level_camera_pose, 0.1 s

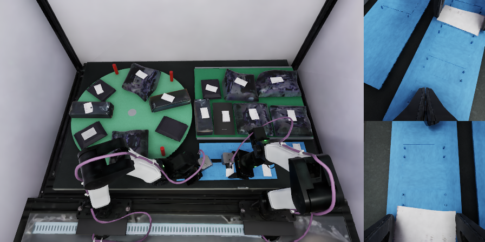R 181 949 324, -56 83 -2, -3 0 100, 56. L 67 949 327, 67 68 29, 39 1 -92, 0. Camera 965, -2 86 51, 100 2 0
R545737331444583498497500600056 L517737332567568529539501408000

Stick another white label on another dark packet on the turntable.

R546735331445584498498501600051 L515739331565571528539501408000
